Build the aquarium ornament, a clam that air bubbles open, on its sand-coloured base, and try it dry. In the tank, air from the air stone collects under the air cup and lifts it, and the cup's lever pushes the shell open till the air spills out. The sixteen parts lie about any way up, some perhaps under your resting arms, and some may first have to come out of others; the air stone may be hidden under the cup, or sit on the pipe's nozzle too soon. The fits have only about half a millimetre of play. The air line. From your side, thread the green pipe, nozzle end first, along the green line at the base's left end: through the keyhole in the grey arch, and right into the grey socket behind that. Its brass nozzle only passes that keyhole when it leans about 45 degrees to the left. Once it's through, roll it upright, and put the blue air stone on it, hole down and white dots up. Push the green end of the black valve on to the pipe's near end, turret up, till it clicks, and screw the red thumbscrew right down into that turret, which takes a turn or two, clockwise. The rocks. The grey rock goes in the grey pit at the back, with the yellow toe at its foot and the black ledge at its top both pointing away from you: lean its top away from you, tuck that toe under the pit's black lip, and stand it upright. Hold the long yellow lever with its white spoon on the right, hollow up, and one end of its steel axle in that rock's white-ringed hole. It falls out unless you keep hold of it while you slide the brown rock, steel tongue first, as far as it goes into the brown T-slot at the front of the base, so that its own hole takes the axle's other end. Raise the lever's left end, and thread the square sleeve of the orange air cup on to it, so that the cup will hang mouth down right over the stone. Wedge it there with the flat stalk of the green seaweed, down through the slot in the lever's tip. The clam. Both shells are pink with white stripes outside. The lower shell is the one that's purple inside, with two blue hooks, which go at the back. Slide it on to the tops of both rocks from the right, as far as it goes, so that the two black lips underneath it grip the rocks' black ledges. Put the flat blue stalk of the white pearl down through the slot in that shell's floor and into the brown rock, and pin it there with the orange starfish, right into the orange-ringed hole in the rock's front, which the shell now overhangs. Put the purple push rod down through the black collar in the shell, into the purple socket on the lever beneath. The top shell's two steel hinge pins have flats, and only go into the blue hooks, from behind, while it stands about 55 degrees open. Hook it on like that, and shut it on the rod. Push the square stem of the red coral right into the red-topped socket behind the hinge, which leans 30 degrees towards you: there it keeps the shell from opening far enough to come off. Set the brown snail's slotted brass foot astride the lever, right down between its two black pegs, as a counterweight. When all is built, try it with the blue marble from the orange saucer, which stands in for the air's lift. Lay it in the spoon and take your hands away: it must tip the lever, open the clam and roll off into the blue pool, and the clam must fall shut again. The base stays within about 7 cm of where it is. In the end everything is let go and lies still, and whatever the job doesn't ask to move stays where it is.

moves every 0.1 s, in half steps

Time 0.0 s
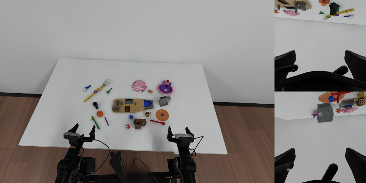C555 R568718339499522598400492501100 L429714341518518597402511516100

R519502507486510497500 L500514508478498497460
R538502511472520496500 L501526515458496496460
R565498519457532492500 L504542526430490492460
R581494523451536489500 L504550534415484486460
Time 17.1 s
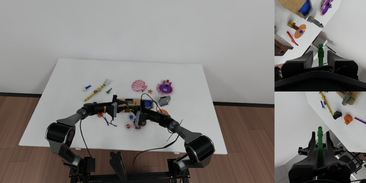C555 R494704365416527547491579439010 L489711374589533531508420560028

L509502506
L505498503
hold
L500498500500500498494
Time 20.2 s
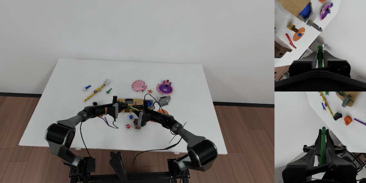C555 R500702363417527549490579440022 L489713374585534541500423564012

R609488454492526506500 L462554505472432506500
R621500465487546513500 L449566507463426510500
R626514478484562517500 L441572507454424512500
R632528488479572520500 L436576501446426512500
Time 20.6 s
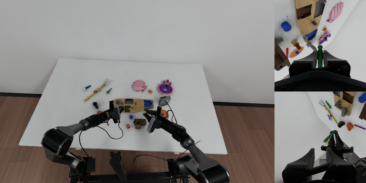C555 R516701356427525564474576441022 L482722375564546561479434572012

R639530494478576524500 L434580493438430510500
R640534492477576527500 L441584480427434503500
R640536490475574529500 L452582470421436496500
R639538487474574531500 L472574463413440484500
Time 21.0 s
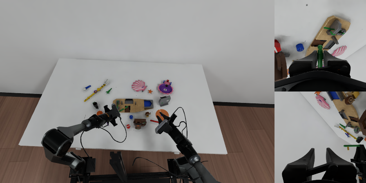C555 R541706354460526588437562453022 L470737371535576555447467578012

R638538483475574535500 L484574455405442476500
R632536480476574540500 L497568452400442462500
R629538477476574540500 L503562453400442454500
R619538475473574543500 L510546467407440443500
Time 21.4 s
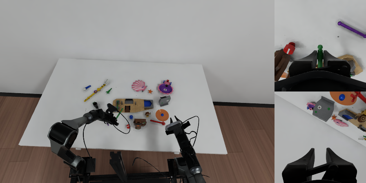C555 R563711351492532594412541479022 L468749363538590521420520557012

R610538470473572545500 L515532479412440436500
R600536470473570547500 L514520493427446436500
R593528473475570545500 L512512501436450440500
R580520476478562542500 L510516509458464453500
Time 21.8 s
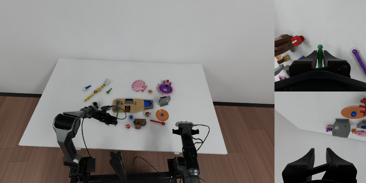C555 R579717346519548586402517512022 L469753361562578502422562511012

R569520479481556539500 L507522514473476467500
R542512487488534526500 L505518512488488481500
R520506494493516513500 L503510507494496490500
R506500499497504503500
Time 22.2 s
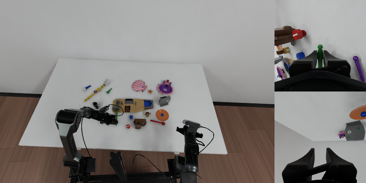C555 R585719343527557578405503530022 L469756362569572502428569499012

R503498503
R505498503
R505496503
R503496503
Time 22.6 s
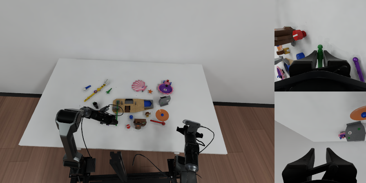C555 R586719343527557577405504531022 L470756362570571501429570498012

R501496502
hold
hold
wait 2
R477510517487488503494
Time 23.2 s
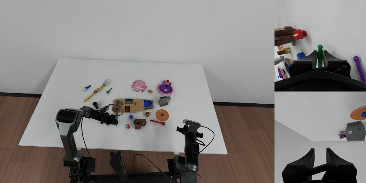C555 R586719344527557577405504530022 L470756363571571501429571499012

R455520533474474506494
R425530550457462506489
R406538560447454506491
R391544569443452505494
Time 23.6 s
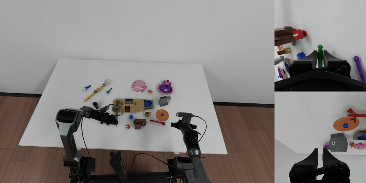C555 R574723353509575565400505508007 L470756363571571501429571499012

R386550572442452503500
R380552572445456499500
R376554573448458496500
R373552575454462493500
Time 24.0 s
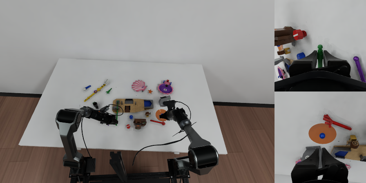C555 R555732367497592539402504482004 L470756362571571501429571499012

R373552577461464493500
R373552579466468494500
R370552580470472495500
R371552578476474496500
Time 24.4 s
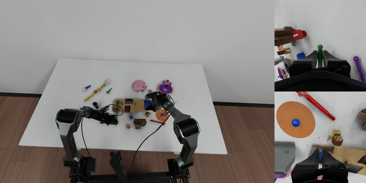C555 R533741383494598521407502464004 L470756362571571501429571499012

R373552575481476495500
R388546566486480497500
R400542557490482498500
R435546532494488501500
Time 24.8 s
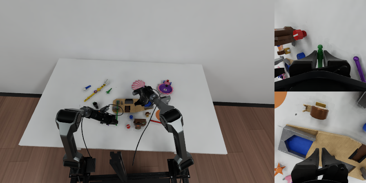C555 R515750396494599515411501454004 L470756362571571501429571499012

R464554512496494501500
R486538497
R492516498
R492500498
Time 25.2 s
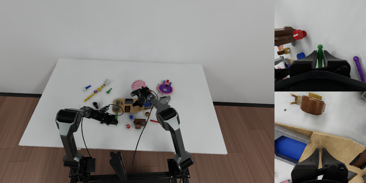C555 R513756397494599512412500453004 L470756362571571501429571499012

R493496496
R495496497
R495496497
R497496495
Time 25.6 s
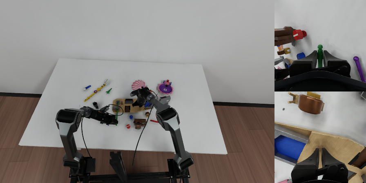C555 R513756397493599513412500453004 L470756362571571501429571499012

R499496498
R500496498
R500496500
hold
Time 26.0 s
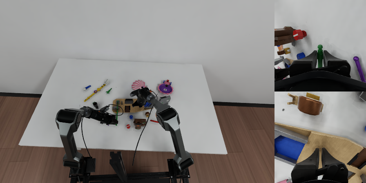C555 R512756397493599513412500453004 L470756362571571501429571499012

R500504500
R502512500500498498500
R502512500
R500516502
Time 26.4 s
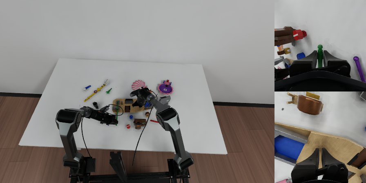C555 R512756397493599513412500452004 L470756362571571501429571499012

R500520502
R500524500
R502520500
R504516501
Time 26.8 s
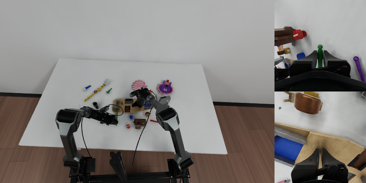C555 R512757397493599514412500452004 L470756362571571501429571499012

R504514499
R504512499
R504512499
R504512499
R504512499
R502510499
R504510499
R502510499
R502510499
R502508500 L502504500
R502508499 L503510505502502500500
R502508499 L505514505503502503500
R502508500 L503510505
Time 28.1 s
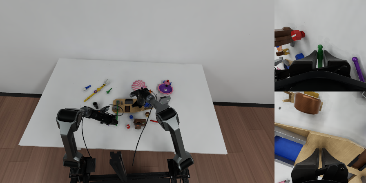C555 R512758397493599514412500452004 L469757363570571500429570500012

R502508499 L503506507
R502508499 L503502505
R502508500 L503502505
R502508500 L503502503
R502508499 L503502503
R502508499 L503502503
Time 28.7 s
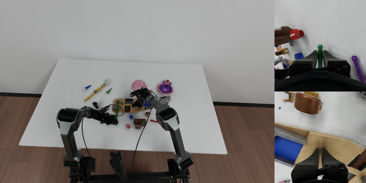C555 R512758397493599514412500452004 L470758363570572501428570500012

R502508499
R502508500
R502508499
R502508499
R502508499 L498504500
R502508499 L498508500498498500500
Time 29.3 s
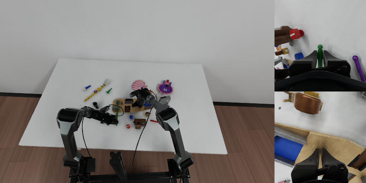C555 R512758397493599514412500452004 L470758363570572501428570501012

R502508500 L498506500
R502508500 L498506500
R502508499 L496506499
R502508499 L496506499
R502508499 L496506499
R502508499 L496504499
R502508500 L497504497
